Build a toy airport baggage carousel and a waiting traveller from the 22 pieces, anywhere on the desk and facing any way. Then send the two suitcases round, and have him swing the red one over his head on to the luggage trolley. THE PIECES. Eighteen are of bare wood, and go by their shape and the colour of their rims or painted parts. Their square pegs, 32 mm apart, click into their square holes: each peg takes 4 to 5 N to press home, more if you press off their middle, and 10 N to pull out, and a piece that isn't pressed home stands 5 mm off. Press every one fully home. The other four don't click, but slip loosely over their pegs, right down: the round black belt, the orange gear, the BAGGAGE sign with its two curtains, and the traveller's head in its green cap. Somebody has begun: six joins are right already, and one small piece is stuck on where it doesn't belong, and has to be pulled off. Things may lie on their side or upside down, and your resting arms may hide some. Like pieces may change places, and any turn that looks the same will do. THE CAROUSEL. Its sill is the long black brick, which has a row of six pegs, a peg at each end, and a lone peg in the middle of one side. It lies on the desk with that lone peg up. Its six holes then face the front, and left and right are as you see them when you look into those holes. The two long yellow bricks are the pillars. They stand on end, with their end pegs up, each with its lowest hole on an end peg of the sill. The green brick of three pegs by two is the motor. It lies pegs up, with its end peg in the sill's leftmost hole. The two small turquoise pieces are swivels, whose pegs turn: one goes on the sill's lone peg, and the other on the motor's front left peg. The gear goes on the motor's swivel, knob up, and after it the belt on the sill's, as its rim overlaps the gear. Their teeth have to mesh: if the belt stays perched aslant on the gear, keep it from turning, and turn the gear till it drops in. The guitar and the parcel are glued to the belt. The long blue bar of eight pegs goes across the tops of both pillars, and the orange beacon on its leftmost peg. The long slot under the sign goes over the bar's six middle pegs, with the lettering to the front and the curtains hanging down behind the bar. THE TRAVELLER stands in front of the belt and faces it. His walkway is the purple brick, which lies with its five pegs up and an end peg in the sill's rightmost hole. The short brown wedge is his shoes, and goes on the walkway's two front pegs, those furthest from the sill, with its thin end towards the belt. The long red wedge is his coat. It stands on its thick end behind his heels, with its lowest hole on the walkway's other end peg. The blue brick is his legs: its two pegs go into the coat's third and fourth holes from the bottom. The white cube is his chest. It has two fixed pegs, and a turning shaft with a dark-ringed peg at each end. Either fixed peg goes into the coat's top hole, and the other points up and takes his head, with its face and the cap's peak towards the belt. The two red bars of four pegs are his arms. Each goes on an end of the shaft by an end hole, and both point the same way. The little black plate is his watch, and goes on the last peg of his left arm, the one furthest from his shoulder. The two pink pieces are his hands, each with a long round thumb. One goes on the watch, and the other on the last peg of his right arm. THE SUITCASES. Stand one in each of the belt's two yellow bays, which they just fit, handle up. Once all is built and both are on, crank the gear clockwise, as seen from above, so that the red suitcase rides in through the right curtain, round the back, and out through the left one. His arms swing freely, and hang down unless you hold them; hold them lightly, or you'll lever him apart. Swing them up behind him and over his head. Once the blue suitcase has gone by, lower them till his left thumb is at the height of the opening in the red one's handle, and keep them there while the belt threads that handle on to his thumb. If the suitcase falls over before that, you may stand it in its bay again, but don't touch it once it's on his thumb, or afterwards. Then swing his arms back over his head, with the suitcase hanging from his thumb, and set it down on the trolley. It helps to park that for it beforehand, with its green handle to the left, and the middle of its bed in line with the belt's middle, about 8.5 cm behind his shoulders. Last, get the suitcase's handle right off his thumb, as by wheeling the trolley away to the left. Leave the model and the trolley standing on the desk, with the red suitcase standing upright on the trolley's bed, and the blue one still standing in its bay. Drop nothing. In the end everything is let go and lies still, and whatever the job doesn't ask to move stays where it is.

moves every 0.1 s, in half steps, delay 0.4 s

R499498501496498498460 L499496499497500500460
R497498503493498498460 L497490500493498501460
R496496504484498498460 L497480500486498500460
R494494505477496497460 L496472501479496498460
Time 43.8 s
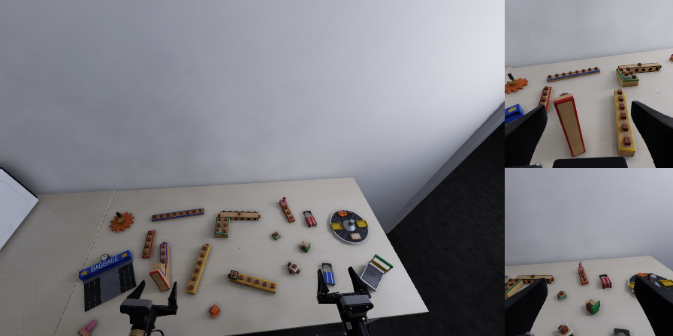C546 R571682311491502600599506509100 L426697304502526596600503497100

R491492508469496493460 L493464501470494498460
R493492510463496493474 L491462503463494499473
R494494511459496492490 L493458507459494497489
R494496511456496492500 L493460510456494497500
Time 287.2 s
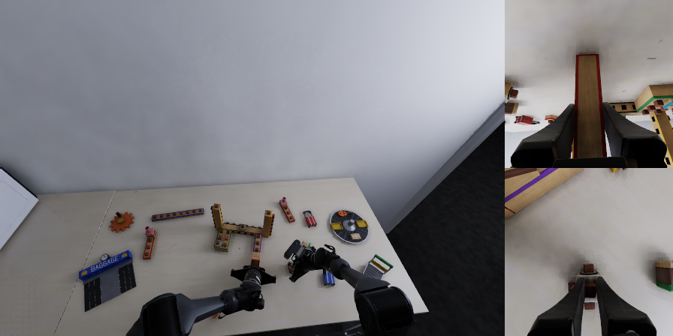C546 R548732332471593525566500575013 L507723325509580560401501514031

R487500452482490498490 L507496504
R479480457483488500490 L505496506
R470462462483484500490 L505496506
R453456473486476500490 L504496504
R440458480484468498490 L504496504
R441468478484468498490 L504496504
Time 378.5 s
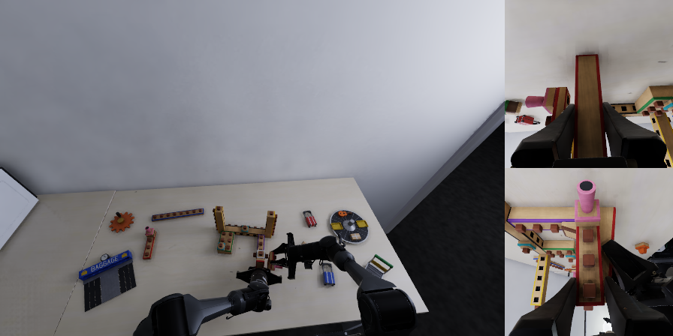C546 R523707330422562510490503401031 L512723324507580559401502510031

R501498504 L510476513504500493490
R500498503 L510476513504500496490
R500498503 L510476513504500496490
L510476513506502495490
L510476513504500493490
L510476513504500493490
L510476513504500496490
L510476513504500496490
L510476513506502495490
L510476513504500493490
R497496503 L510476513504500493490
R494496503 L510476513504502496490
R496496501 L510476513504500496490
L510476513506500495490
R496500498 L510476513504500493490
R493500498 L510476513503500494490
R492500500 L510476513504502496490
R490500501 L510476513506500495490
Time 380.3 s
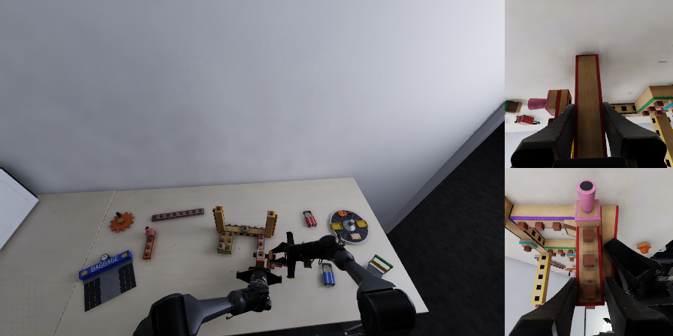C546 R523706330422562510490504401031 L512723324507580559401502510031

R492500500 L510476513504500493490
R492500500 L510476513504502496490
R494498500 L511476512504502496490
L510476513504502496490
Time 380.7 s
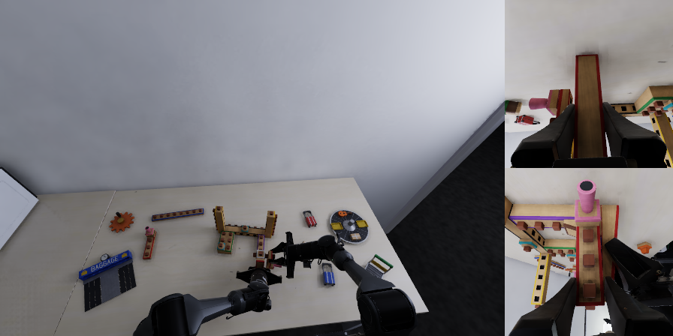C546 R522707330422562511490504401031 L512723324507580559400502510031

L510476513504502496490
L510476513504502496490
L510476513504502496490
L510476513504502496490
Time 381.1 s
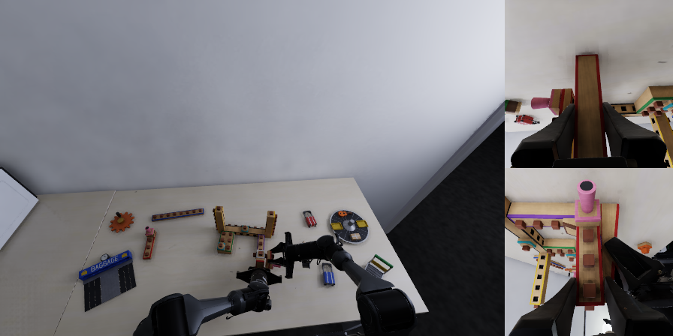C546 R521706330422562510490504401031 L512723324507580559400502510031

L510478513504502496490
L508480512504500496490
L508482509
L508482509
R493500498 L513482507503502494490
R489500500 L518480505503506494490
R490500498 L518480505503506494490
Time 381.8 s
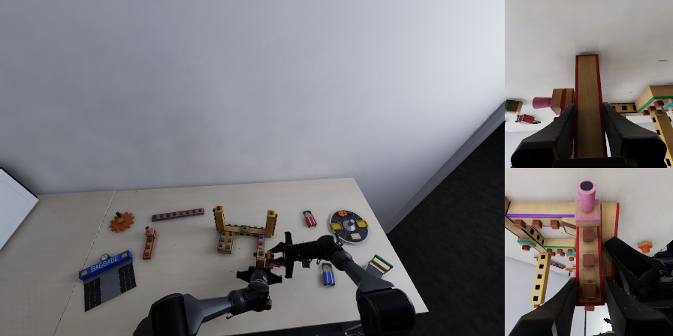C546 R521706330422562511490504401031 L512722324508580559401502510031

R492500497 L517482503504506496490
R493500498 L517482503504506496490
R493500498 L517482503504506496490
R493500498 L517480503506506495490
R493500498 L517482503504506496490
R493500498 L517482503504506496490
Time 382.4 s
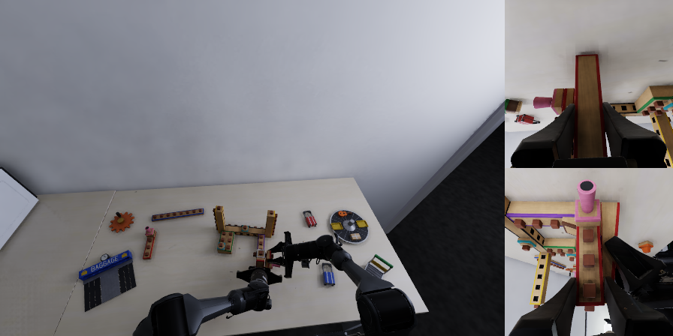C546 R520706330422562511490504401031 L512722324507581559401502510031

R494500497 L517482503504506496490
R496500498 L517482503504506496490
L518482505504506496490
L517482503504506496490
L517482503504506496490
L517482503504506496490
L517482503504506496490
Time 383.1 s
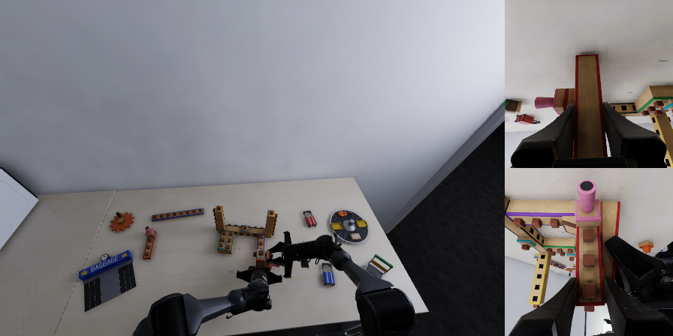C546 R520706330422562511490504401031 L512722324507581559401502510031

L517482503504506496490
L517482503504506496490
R501502499 L511484506504502496490
R504504499 L503488506503500497490
R508506500501500499490 L498490507503498497490
R510506502 L493492510501494499490
R511508500 L491492511501494499490
R511508500 L491492511501494499490
R510508499 L491492511501494499490
R510508499493502498490 L493492510
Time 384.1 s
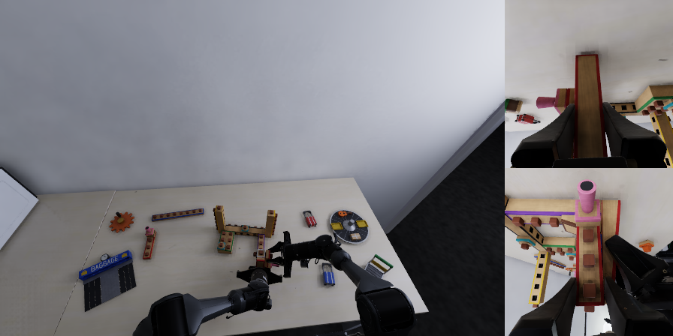C546 R520706331422562511490505401031 L512722324507580559401502510031

R509506497486500500490 L493492510
R509506497487500498490 L493492510501494499518
R510506496492500497490 L496494507501496499518
R510506496 L493498504500496500512
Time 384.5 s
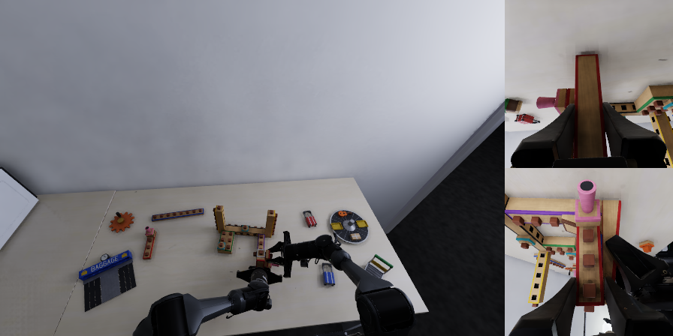C546 R520706331422562511490505401031 L512722324507580559401502510031

R510502499 L482522498497494506500
R509502497 L482528495496494507500
R510502499 L482528495496494507500
R510502499 L482530495494494505500
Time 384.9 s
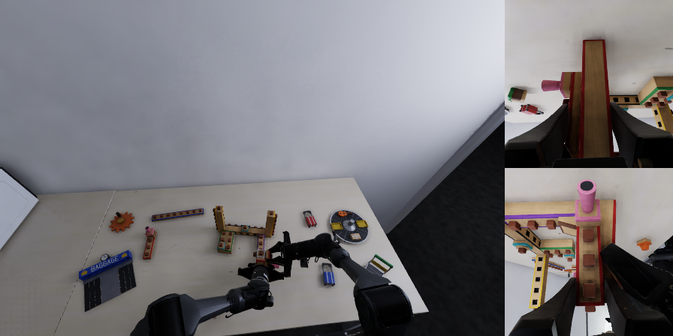C546 R520707330422562508490499401031 L514717326511578561401505511048

R510502499 L480530497494494505500
R510502499 L480530497494494505500
R510502499 L480530494494494505500
R510502499 L480530494494494505500
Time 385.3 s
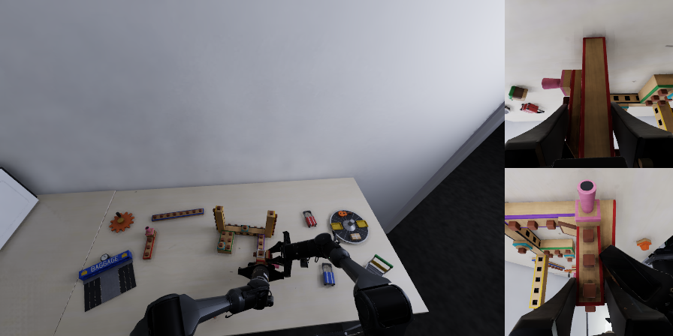C546 R520707330422562508490500401031 L514717326511578562401505511048

R507502499 L480530494494494505500
R506502500 L480532494496494507500
R504502499 L479534495494494508500
R504500499 L478534494493492507500
R504500499 L478534494493492507500
R504500499 L478534494493492507500
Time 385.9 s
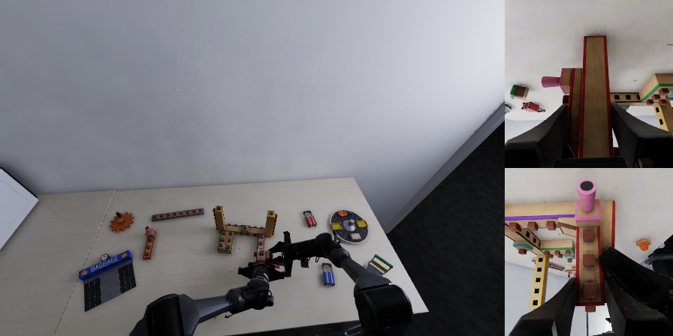C546 R520707330422562507490499401031 L514716326511578562401505512048

R504502499 L479534492493492507500
R504502499 L479534492493492507500
L479534492493492507500
L478536494493492507500
L478536494493492507500
L480534494493494507500
L481522482493494507500
L481510474493496507500
L474492461491492505500
L470478451490488504500
L457490455483478500500
L450506462475468494500
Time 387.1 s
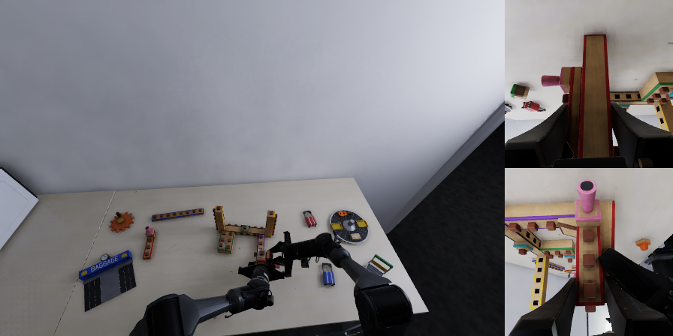C546 R520707330422562507490499401031 L515716326512578562401506512048

L441526470469462493500
L437538471465458492500
L436542473465456492500
L439542470463456493500
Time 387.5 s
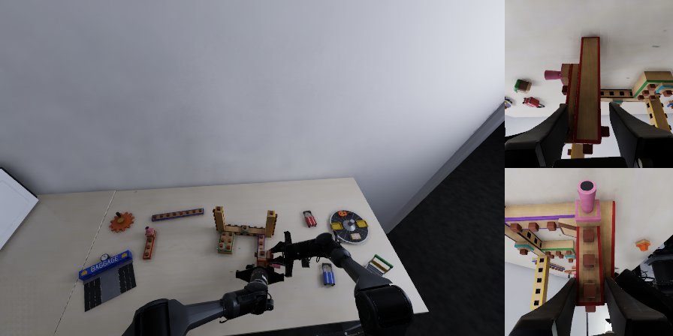C546 R521707330422563507490499401031 L512709320511580559401509506048

L442542467463456493500
L446540466463456493500
L449538463463456490500
L450538462463456490500
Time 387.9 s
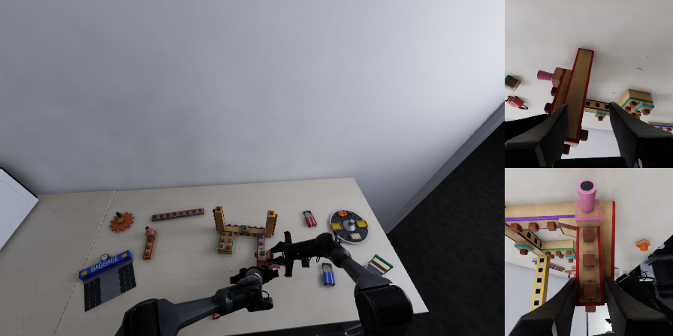C546 R521707330422563507490499401031 L506710318508587549403517485048

L454536460463456490500
L460534461462456492500
L463532464463456490500
L463530466463454490500
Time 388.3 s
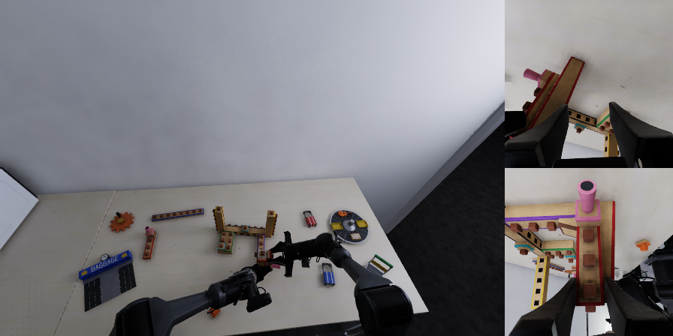C546 R521707330422562508490499401031 L501711314508593537410522463048

L463528472465454489500
L465528475465454489500
L467528482466454488500
L468526483466454488500
